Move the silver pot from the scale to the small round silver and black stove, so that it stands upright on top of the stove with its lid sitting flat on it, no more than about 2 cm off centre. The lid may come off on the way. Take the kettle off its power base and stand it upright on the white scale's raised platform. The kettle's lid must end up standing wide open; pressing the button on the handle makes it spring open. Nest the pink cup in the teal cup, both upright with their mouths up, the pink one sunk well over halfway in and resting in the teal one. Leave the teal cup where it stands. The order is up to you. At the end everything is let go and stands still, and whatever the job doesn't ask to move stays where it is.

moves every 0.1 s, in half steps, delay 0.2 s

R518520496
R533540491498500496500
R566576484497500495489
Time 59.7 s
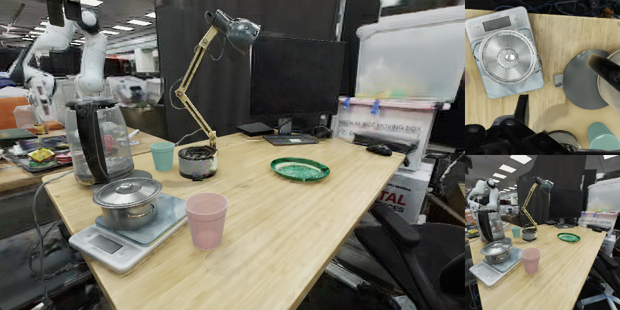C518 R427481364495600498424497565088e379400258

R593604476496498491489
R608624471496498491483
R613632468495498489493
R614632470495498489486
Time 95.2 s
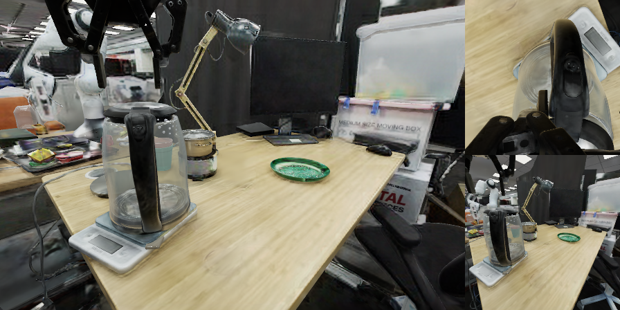C518 R468504329494599516406500467060e379401252

hold
hold
hold
hold
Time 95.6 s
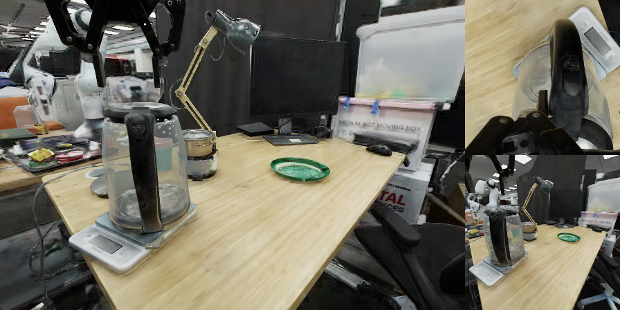C518 R467503329494599516406500466060e378401252

hold
hold
hold
R500508504500502500481
R502516508500502500481
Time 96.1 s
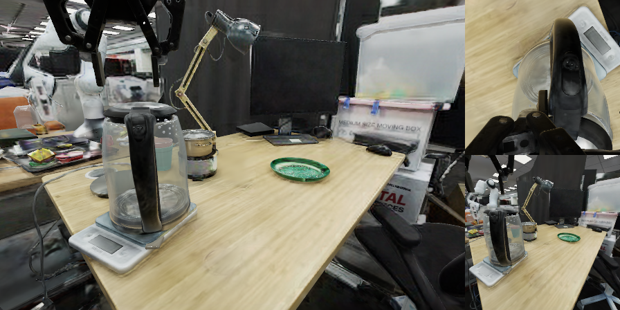C518 R467503329494598516406500466060e378402252

R502522513500502500462
R504526518500504500478
R509532523499504498462
R510536526499504498478
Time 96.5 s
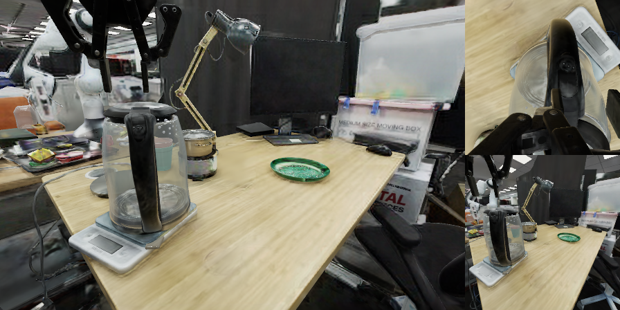C518 R466504329494598516406499467032e378402252

R513542527499504498480
R512544525
R514546524
R513544523
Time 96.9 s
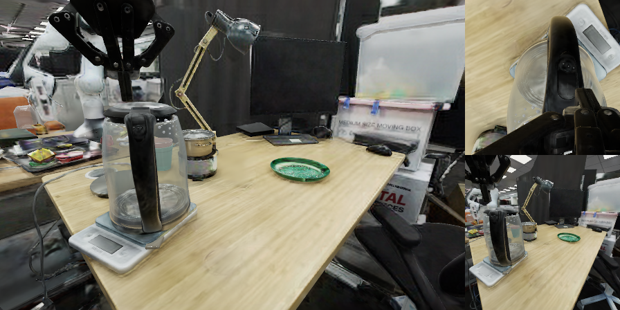C518 R465507330494598517406500467001e378401252

R513542523
R515540522
R514532520
R515526517
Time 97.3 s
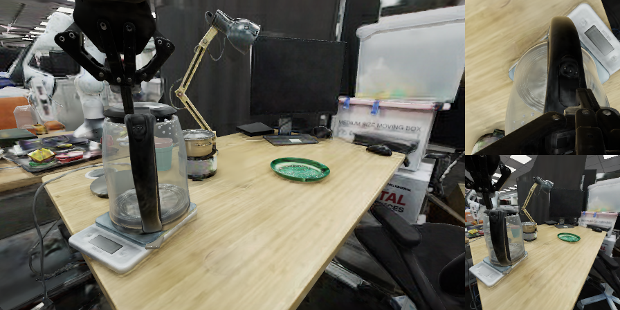C518 R465511331494598517405500467000e380401254

R515520517
R515520517
R515520517
R515520517
R514498511
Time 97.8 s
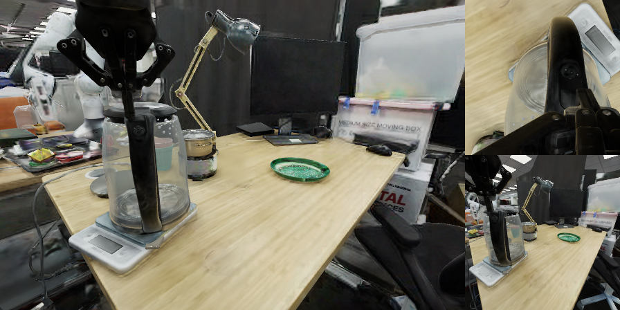C518 R465512331494598517405500467000e381400255

R512476503
R514446493502502504516
R513420485503502505516
R509412478508502507534
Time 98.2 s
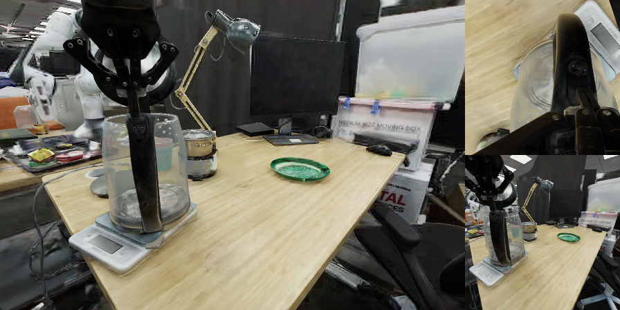C518 R467511333496598518405502468000e381400255

R506410475512502506521
R502414472516500506537
R497420470516498506524
R497424470516498506539
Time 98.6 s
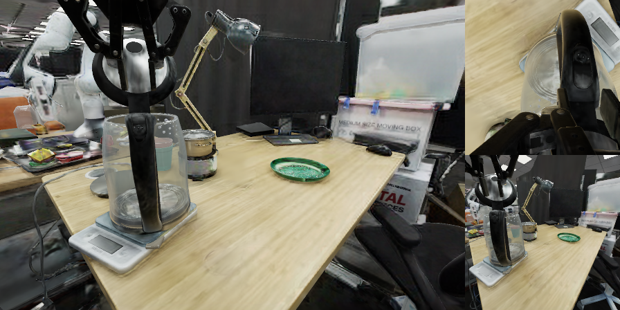C518 R469502332494598520405500469033e380401252

R497426470516496506527
R498432472516496506534
R498436472514496507524
R496452478509496505513
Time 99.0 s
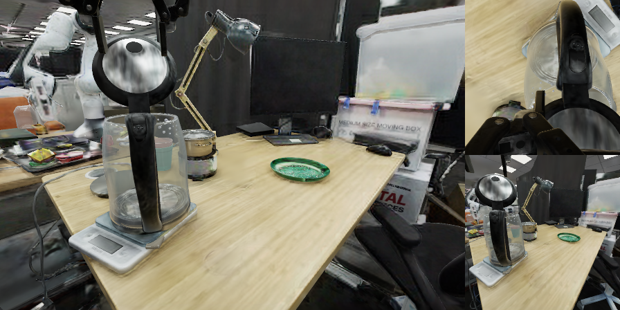C518 R470494329492596527405500470064e377403248

R496466482505498502500
R494478487
R492484488
R492486488
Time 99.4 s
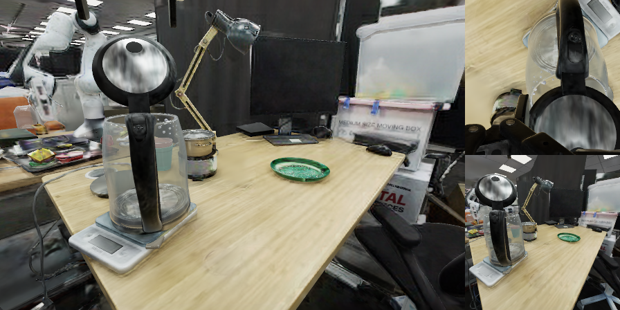C518 R471488327490594532405500470088e376404245

R492486488
R495486489
R496488491
R497492495
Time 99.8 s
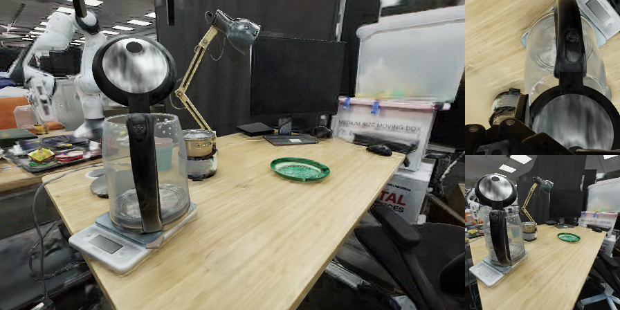C518 R470487327490594532405500470088e375405245

hold
hold
R501504502
R501504502
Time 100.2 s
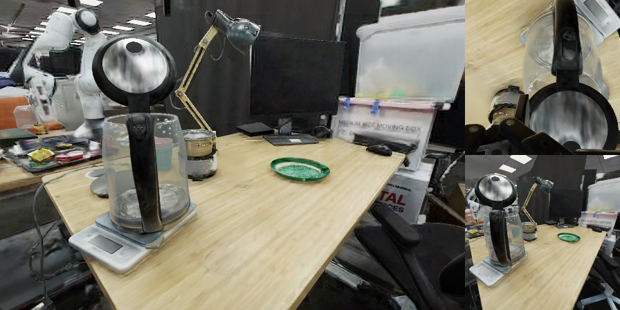C518 R469485326490594533405500469088e374406243

R501504502
R501504502
R501504502
R501504502
R501504502
R501504502
R501504502
R501504502
R501504502
R503504501
R503504501
R503504501
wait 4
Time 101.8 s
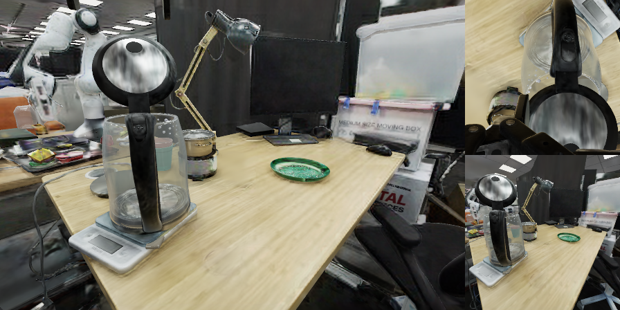C518 R469486326489594532405500469088e374405244

done
